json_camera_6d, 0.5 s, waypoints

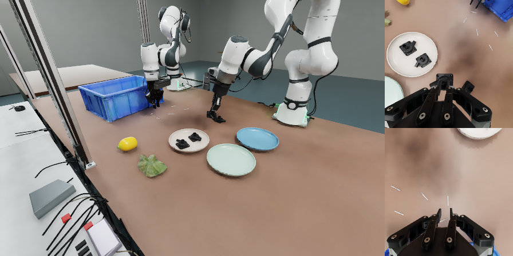R -228 -140 1049, 1 87 49, -55 41 -72, 29. L 107 -90 876, -21 74 64, 10 -64 77, 18. Camera 479, 0 -87 -49
{"right": {"position": [-0.228, -0.140, 1.049], "rotation": [0.833, 0.261, -0.489, -0.554, 0.414, -0.722], "gripper": 0.029}, "left": {"position": [0.107, -0.090, 0.876], "rotation": [-0.972, -0.227, -0.064, 0.098, -0.636, 0.765], "gripper": 0.018}}

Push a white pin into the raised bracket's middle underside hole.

{"right": {"position": [-0.227, -0.087, 1.073], "rotation": [0.827, 0.274, -0.491, -0.562, 0.408, -0.719], "gripper": 0.022}, "left": {"position": [0.090, -0.135, 0.875], "rotation": [-0.917, -0.245, -0.315, 0.000, -0.790, 0.613], "gripper": 0.000}}
